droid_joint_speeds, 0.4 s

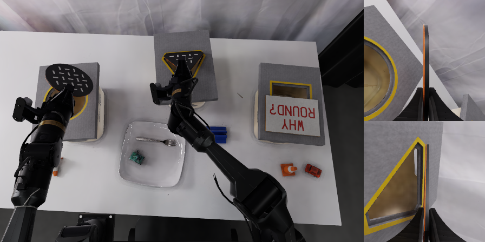R joints 38 125 -109 -61 45 -16, 511 15 217, 89 -1 -46, 46 5 89, 5. L joints 3 72 -51 10 11 -65, 394 342 275, 88 14 -46, 46 -56 69, 5. Camera 148 3 859, 29 2 -96, 4 -100 -1

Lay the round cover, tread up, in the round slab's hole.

[0.00, 0.00, 0.00, 0.00, 0.00, 0.00, 1.00, 0.16, 0.00, -0.07, -0.19, 0.21, -0.44, 1.00]
